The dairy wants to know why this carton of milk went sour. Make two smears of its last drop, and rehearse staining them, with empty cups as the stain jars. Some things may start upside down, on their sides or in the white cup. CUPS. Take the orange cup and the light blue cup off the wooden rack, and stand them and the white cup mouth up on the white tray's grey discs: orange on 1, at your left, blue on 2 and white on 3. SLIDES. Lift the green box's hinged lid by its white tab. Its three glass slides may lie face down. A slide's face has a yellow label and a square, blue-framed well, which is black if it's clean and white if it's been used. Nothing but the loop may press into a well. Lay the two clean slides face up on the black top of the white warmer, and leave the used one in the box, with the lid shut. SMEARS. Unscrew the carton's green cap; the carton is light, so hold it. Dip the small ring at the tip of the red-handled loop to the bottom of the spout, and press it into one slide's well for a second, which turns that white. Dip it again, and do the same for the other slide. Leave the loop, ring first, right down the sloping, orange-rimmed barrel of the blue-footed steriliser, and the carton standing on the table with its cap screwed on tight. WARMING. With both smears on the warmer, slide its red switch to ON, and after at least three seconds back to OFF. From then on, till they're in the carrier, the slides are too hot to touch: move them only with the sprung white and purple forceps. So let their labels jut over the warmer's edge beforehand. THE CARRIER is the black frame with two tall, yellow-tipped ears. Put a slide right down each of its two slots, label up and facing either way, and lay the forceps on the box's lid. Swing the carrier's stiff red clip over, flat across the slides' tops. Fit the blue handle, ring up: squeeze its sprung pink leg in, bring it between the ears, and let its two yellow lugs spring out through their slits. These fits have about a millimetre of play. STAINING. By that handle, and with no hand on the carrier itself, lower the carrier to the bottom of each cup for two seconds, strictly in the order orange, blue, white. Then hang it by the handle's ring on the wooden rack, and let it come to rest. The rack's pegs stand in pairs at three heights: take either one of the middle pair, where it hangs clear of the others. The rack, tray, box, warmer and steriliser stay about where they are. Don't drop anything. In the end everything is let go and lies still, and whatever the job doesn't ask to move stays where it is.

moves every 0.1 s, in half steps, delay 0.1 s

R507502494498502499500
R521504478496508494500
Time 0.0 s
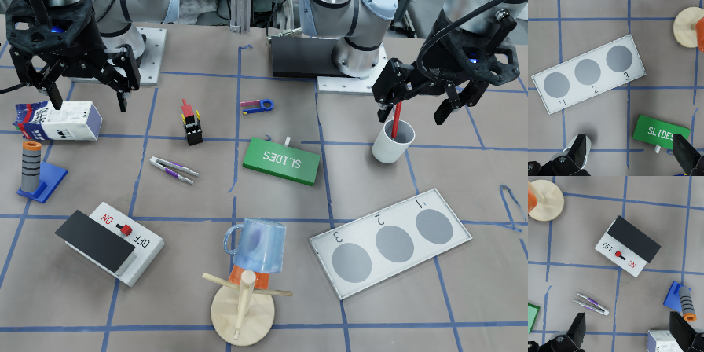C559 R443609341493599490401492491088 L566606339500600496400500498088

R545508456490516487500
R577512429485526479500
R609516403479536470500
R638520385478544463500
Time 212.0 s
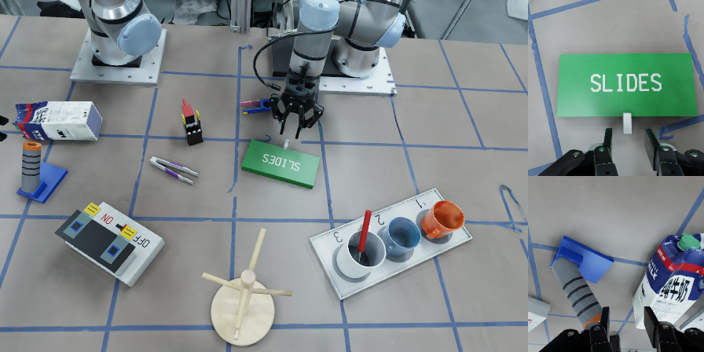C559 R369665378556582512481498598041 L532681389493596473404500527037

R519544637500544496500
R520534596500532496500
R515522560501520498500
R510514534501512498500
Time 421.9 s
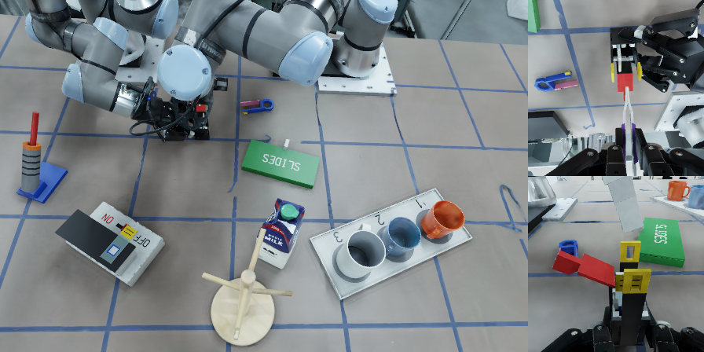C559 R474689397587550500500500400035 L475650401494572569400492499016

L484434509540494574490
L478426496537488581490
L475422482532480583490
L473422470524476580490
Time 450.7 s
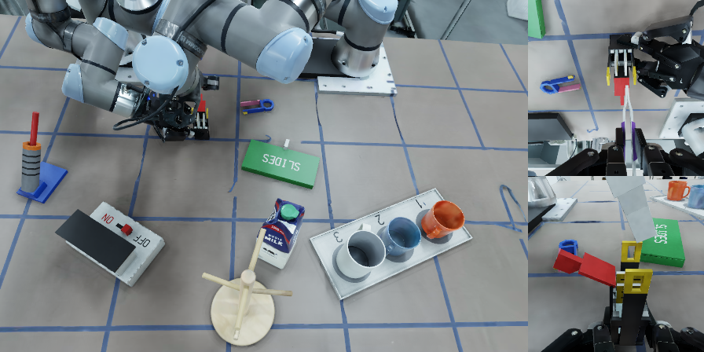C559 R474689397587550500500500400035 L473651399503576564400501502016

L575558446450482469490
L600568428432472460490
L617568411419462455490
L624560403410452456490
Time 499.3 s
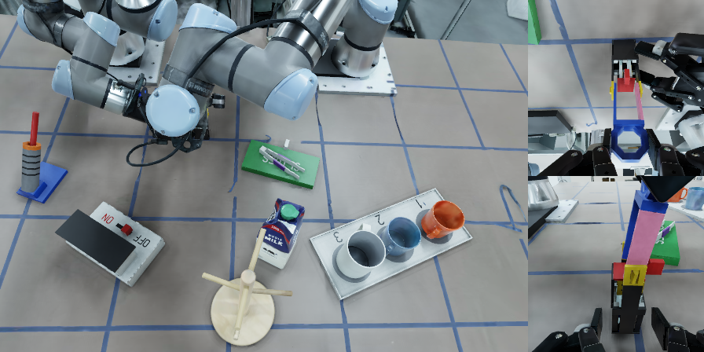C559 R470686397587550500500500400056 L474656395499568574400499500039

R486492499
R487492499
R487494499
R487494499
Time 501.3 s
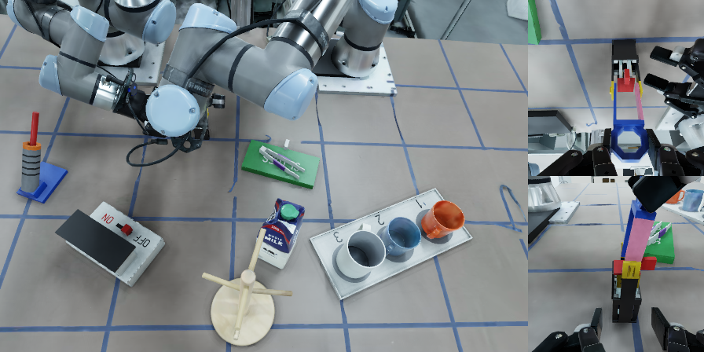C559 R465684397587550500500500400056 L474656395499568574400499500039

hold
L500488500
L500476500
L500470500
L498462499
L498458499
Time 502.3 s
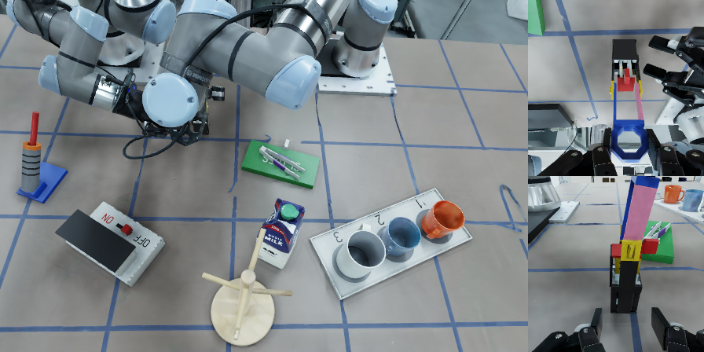C559 R465683397587550500500500400056 L474650395499568574400499500039

L500494500
L499496497
hold
hold
hold
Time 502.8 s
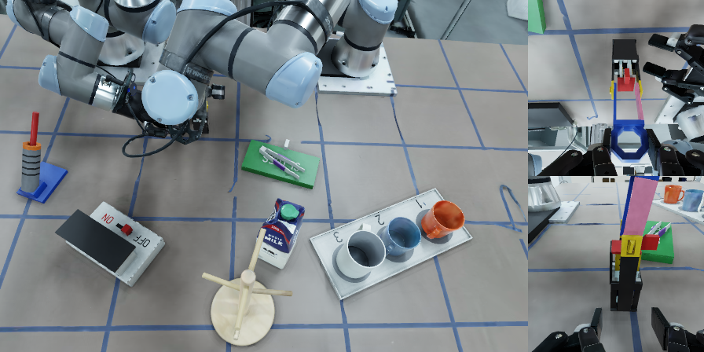C559 R465683397587550500500500400056 L474649395499568574400499500039

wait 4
L516498487500496500490
L558488452500484500490
L621472406501468498490
L695454366499448497490
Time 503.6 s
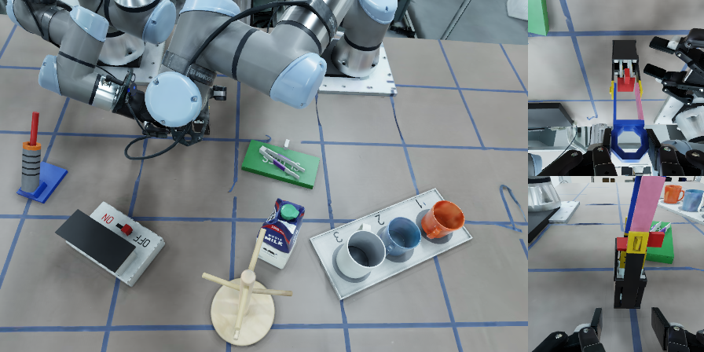C559 R465683397587550500500500400056 L478648392497568574400499496039

L674458386499456497490
L723450375499444497490
L762444382499436497490
L717454409498446499490
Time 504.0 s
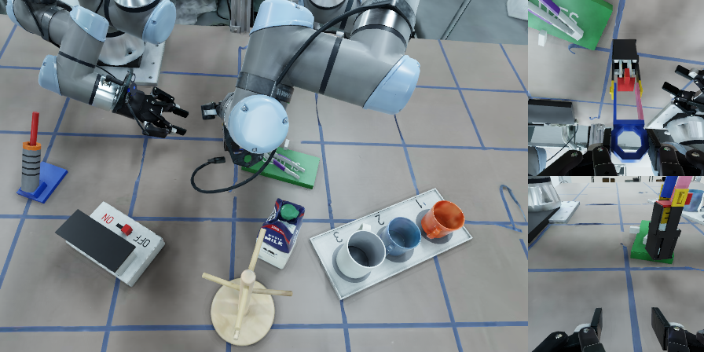C559 R465683397587550500500500400056 L502642376482568571403500475039

L744452420498440499490
L748454439499440497490
L695464459499452497490
L683468473499454497490
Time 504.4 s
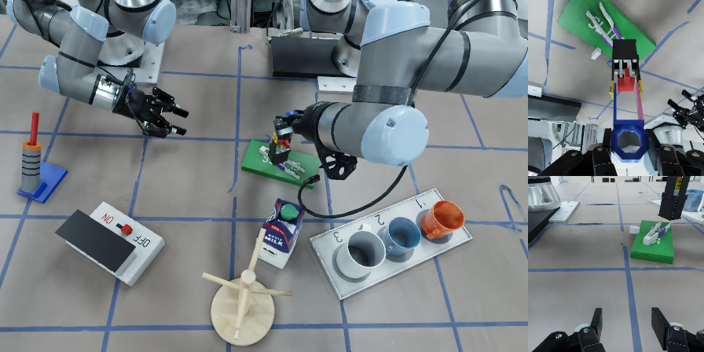C559 R465683397587550500500500400056 L527637366467569565411501454039

L641476487498464499490
L597482493500476500490
L561490498500484500490
L532494500500492500490
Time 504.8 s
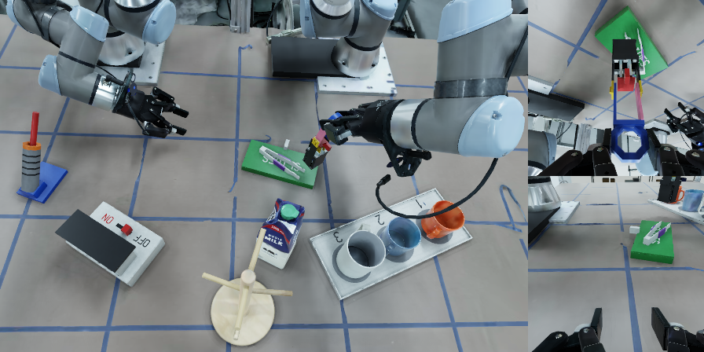C559 R465683397587550500500500400056 L545634364458569558420501440039

L516498502
L507498503
L503500503
L501500503
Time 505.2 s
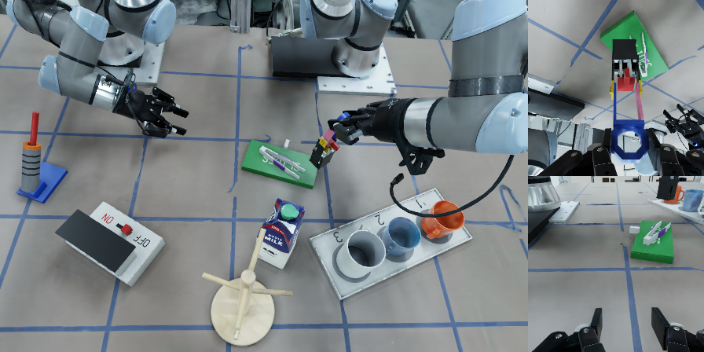C559 R465683397587550500500500400056 L548634364456569557421501438039

hold
hold
L515500484500496500490
L559498448500482500490
L628498400498462499490
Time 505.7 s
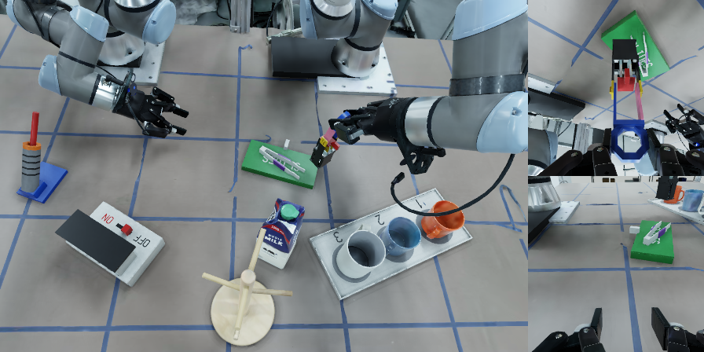C559 R465683397587550500500500400056 L549633364456569557422501438039

L709496357499440497490
L687498376499446497490
L745498365499434497490
L688500405498450499490
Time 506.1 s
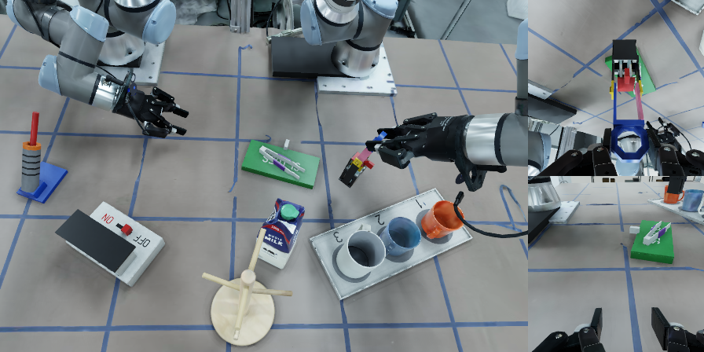C559 R465683397587550500500500400056 L568633350446570547435501424039

L741502402498440499490
L775502413498434499490
L728502433500446500490
L732504447500446500490
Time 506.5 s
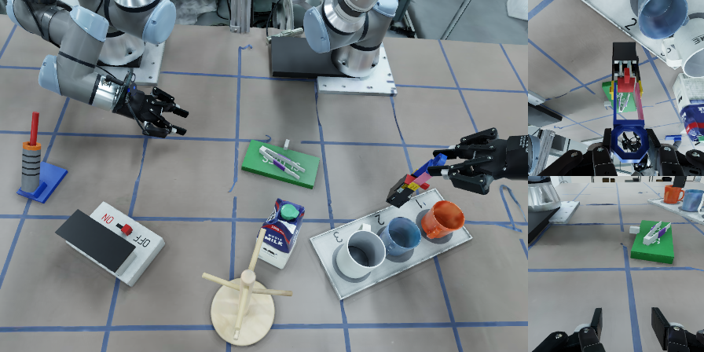C559 R465683397587550500500500400056 L595633338437571532455501411039

L687504467500458500490
L633504479500470500490
L586502489500480500490
L546502492500490500490
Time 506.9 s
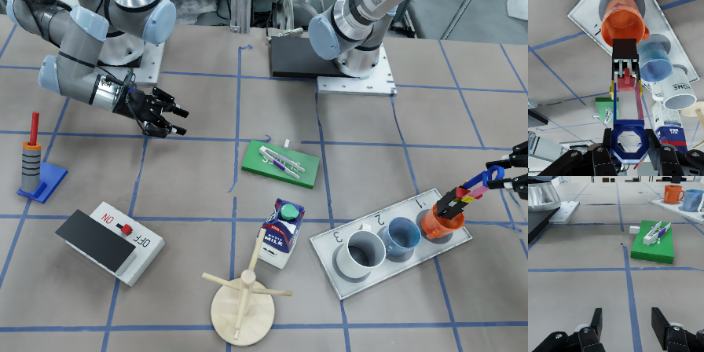C559 R465683397587550500500500400056 L619633333432571520472501404039

L523502496
L510502495
L506502496
hold
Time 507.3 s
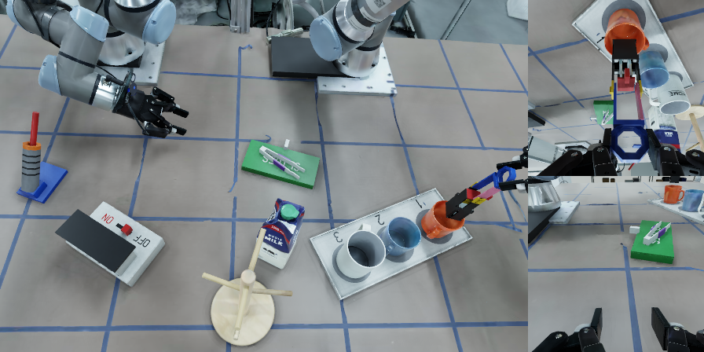C559 R465683397587550500500500400056 L623633333432571518475500403039

hold
hold
hold
hold
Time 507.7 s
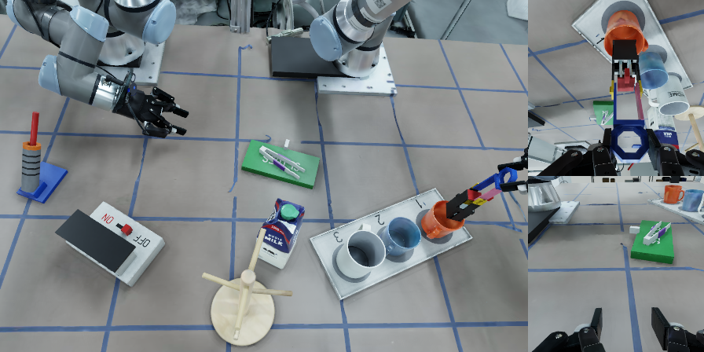C559 R465683397587550500500500400056 L623634332431571518476501403039

hold
L496510500
L496522500
L493534502
L493542502
L493546502
L496546500
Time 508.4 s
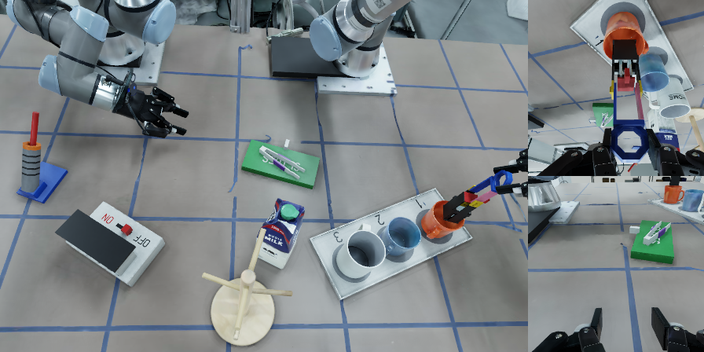C559 R465683397587550500500500400056 L623637332432571518475500403039

L497546501
L498544499
L500540500
L500538500
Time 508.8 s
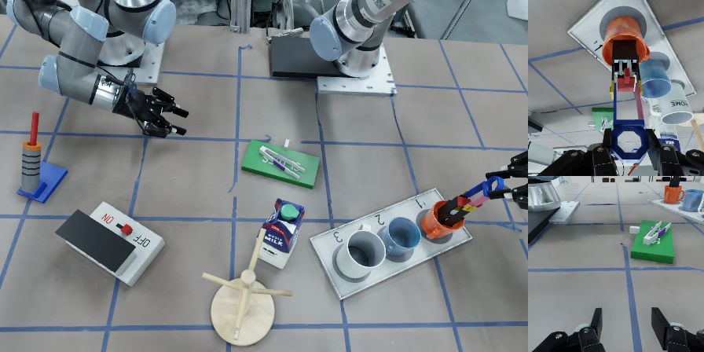C559 R465683397587550500500500400056 L622642332432571518475500403039

L499534502
L499530502
L497528501
L497526501
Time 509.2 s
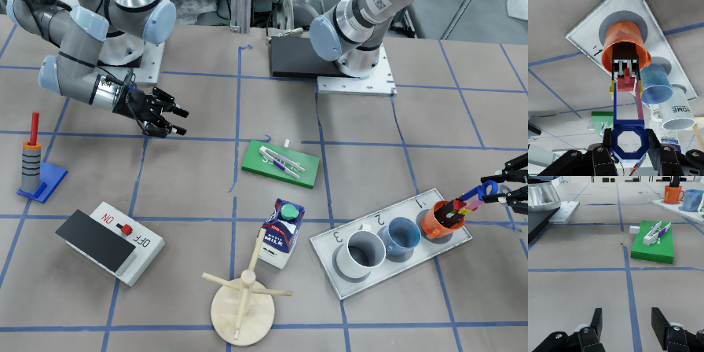C559 R465683397587550500500500400056 L622646332432571518475500403039

L499520502
L499520502
L500518500
L500516500
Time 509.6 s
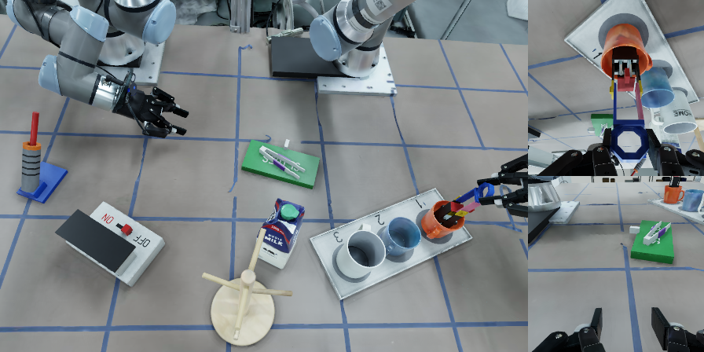C559 R465683397587550500500500400056 L622649332432571518475500403039

L500516500
L499514502
L499514502
L499512502
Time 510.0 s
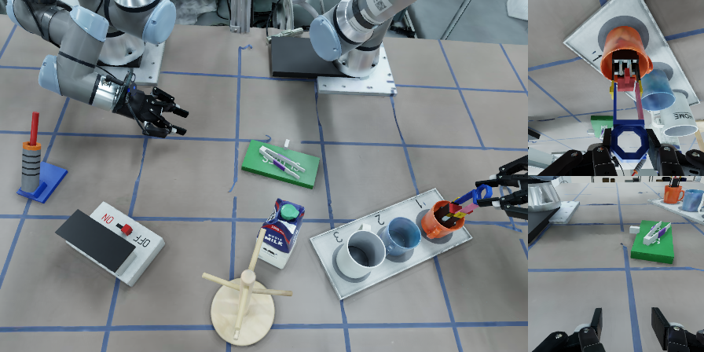C559 R465683397587550500500500400056 L622650332432571518475500403039

L499512502
L499512502
L500510500
L500510500
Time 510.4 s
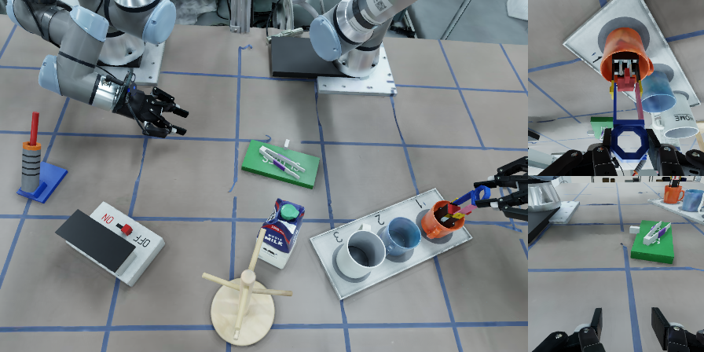C559 R465683397587550500500500400056 L622651332432571518475500403039

L500510500
L499510502
L499510502
L499510502
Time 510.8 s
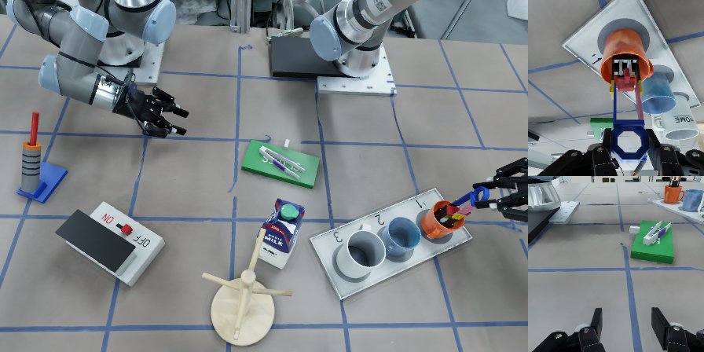C559 R465683397587550500500500400056 L623652332432571518475500403039

L499510502
L499510502
L499508502
L500506500
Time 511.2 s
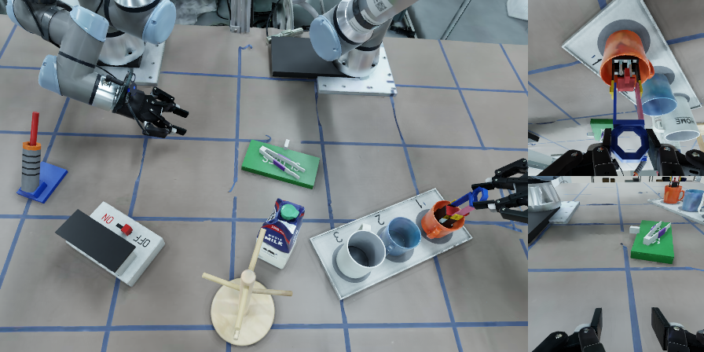C559 R465683397587550500500500400056 L622653332432571518475500403039

L500504500
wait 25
L499490502
L499478502
L499466502
L500456500
L501448498
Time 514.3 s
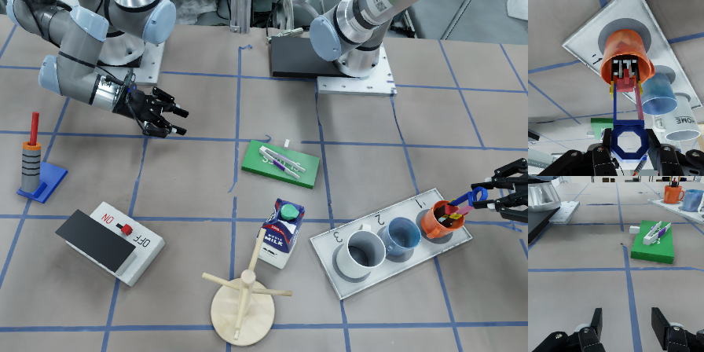C559 R465683397587550500500500400056 L622652332431570518476501403039

L501446498
L500444500
L500444500
L500444500
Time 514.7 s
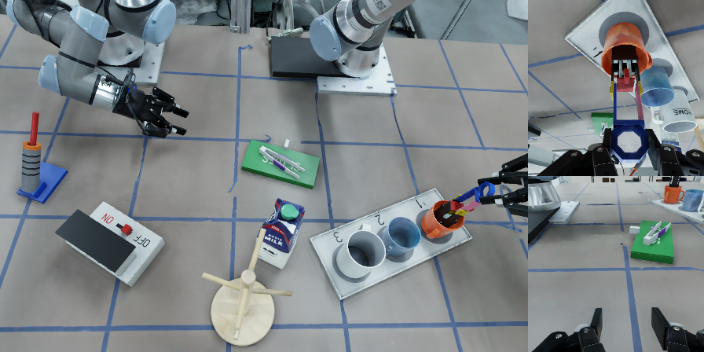C559 R465683397587550500500500400056 L622647332431570518476501403039

L500444500
L500448500
L500448500
L500448500
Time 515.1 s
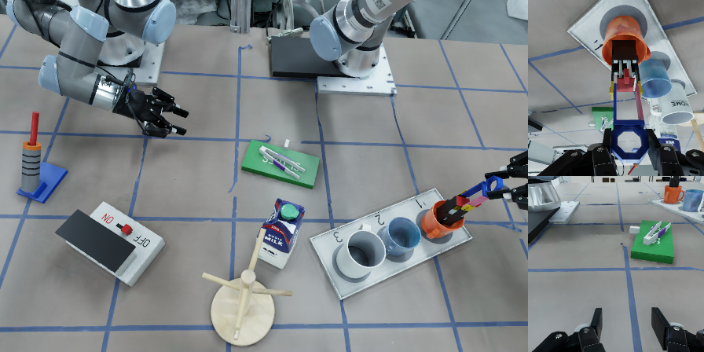C559 R465683397587550500500500400056 L622641332431570518476501403039

L500446500
L500454500
L500464500
L502476501
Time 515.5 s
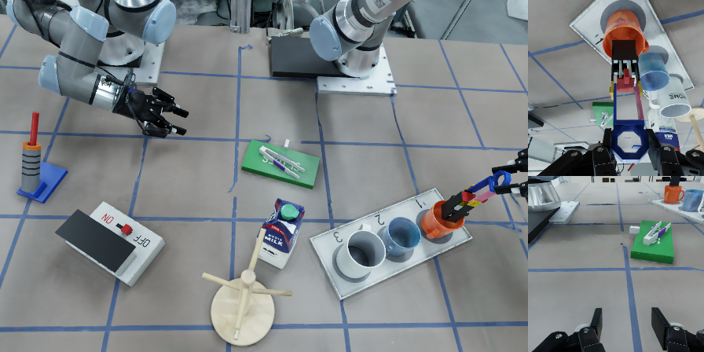C559 R465683397587550500500500400056 L622635332431570518476501403039

L502484501
L502488501
L500492500
L500492500
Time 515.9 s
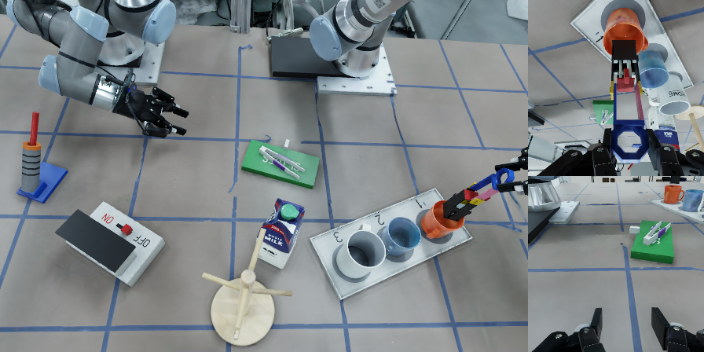C559 R465683397587550500500500400056 L622634332431570518475501403039

L500494500
L500496500
hold
hold
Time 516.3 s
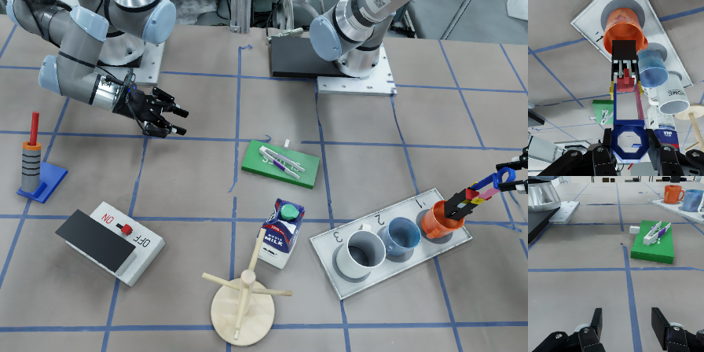C559 R465683397587550500500500400056 L622633332432571518475501403039

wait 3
L445504472501500498490
L333506428499500497490
L273506410
L296506424
L350502449
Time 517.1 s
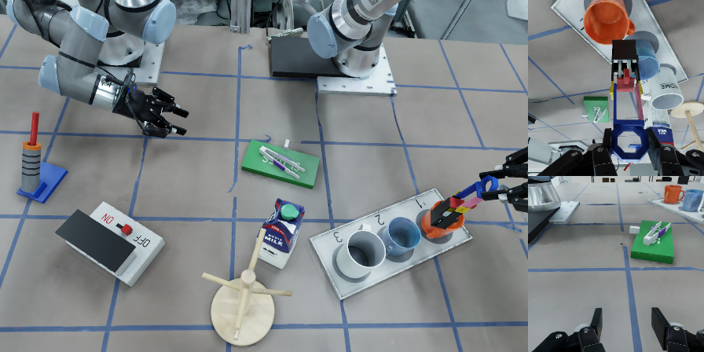C559 R465683397587550500500500400056 L608634326432572518475500403039

L411502474
L456500487
L479502494
L490502498
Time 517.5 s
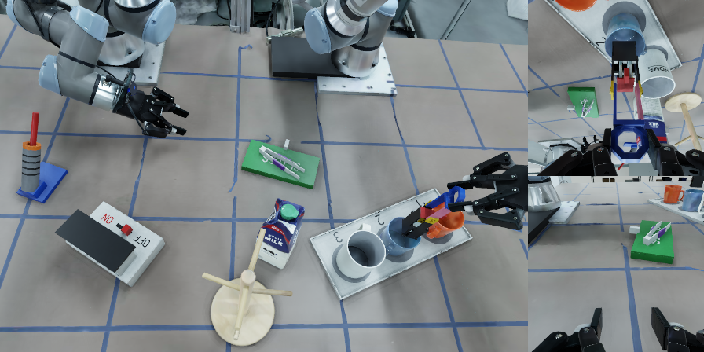C559 R465683397587550500500500400056 L594634321433572517475500403039

L496502500
hold
hold
hold
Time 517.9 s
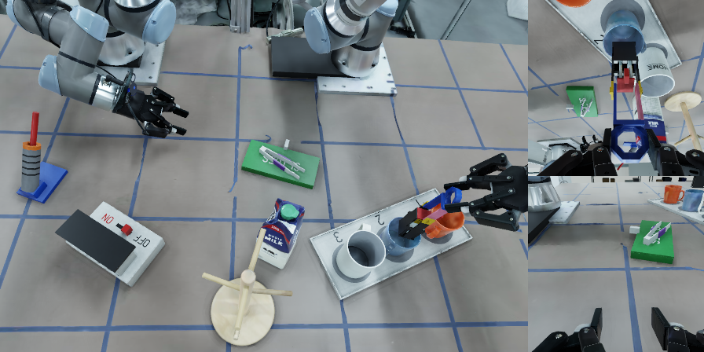C559 R465683397587550500500500400056 L593634321432572517475500403039

hold
hold
hold
hold
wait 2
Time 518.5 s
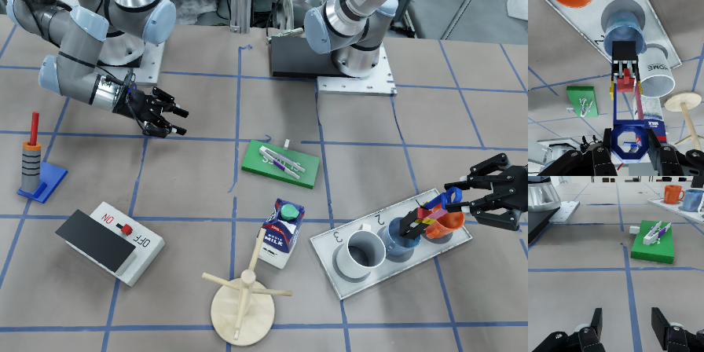C559 R465683397587550500500500400056 L594634321432572517476500403039

hold
L498510499
L496522499
L494534498
L494542498
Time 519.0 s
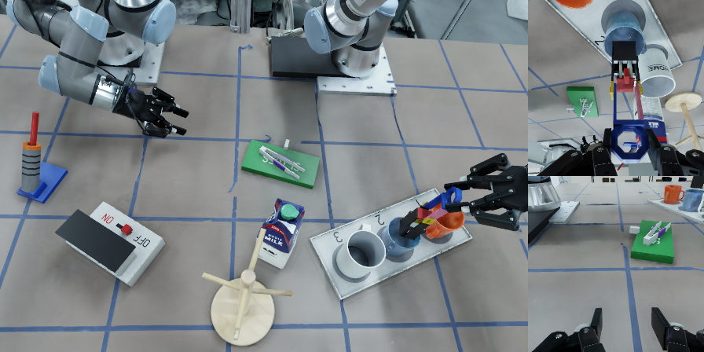C559 R465683397587550500500500400056 L594635321432572517475500403039

L494548498
L494550498
L496548499
L496546499
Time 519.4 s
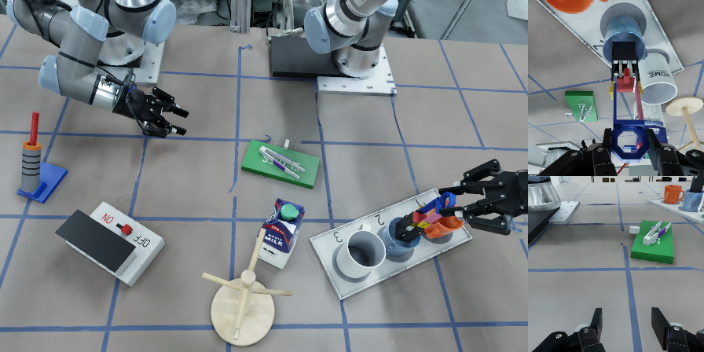C559 R465683397587550500500500400056 L593639321433572517475500403039

L496542499
L496540499
L497536501
L497534501
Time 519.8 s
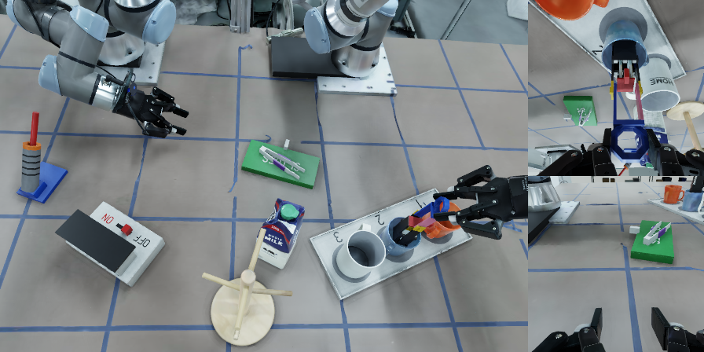C559 R465683397587550500500500400056 L593644321433572517475500403039

L497530501
L498528499
L498524499
L498522499
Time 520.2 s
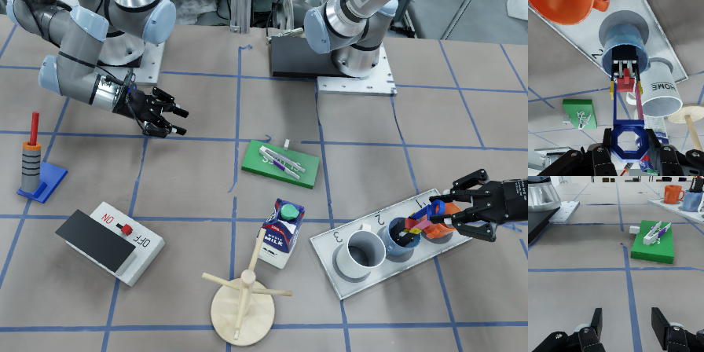C559 R465683397587550500500500400056 L593647321433572517475500403039

L498520499
L498518499
L498518499
L498516499
